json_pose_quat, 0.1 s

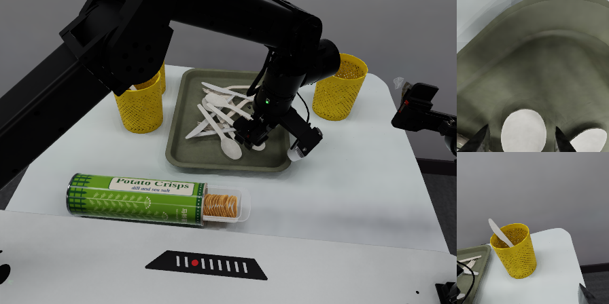R 242 -293 202, 98 5 -18, 1 -98 -22, 88. L 328 -63 20, 14 16 -98, -79 62 -1, 44. Camera -166 -13 507, 68 0 -73, 4 -100 3
{"right": {"position": [0.242, -0.293, 0.202], "rotation": [0.087, -0.764, 0.068, -0.636], "gripper": 0.088}, "left": {"position": [0.328, -0.063, 0.020], "rotation": [0.098, -0.437, 0.893, 0.043], "gripper": 0.044}}

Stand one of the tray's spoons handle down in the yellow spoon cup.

{"left": {"position": [0.328, -0.061, 0.013], "rotation": [0.103, -0.438, 0.892, 0.048], "gripper": 0.039}}
